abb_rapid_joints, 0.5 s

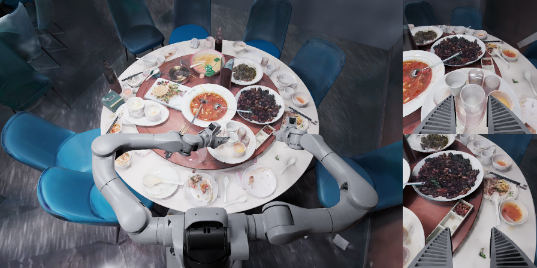R joints 96 -88 -175 -113 121 -34 -43, 561 -447 273, 58 -13 -80, -21 -98 0, 67. L joints -32 42 111 -125 -113 18 35, 540 -120 306, 53 -55 -64, -73 -69 0, 55. Camera -164 17 1430, 54 -1 -84, -3 -100 0
T_ROB_R: MoveAbsJ [96.4,-88.4,-175.4,-112.7,120.8,-33.9,-42.6], vmax, fine, tool0;
T_ROB_R: g_MoveTo 67.2;
T_ROB_L: MoveAbsJ [-31.9,42.1,110.6,-124.6,-112.7,18.0,35.3], vmax, fine, tool0;
T_ROB_L: g_MoveTo 54.5;

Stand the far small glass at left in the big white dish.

T_ROB_L: MoveAbsJ [-29.2,39.7,111.5,-126.5,-110.3,15.5,37.6], vmax, fine, tool0;
T_ROB_L: g_MoveTo 48.6;
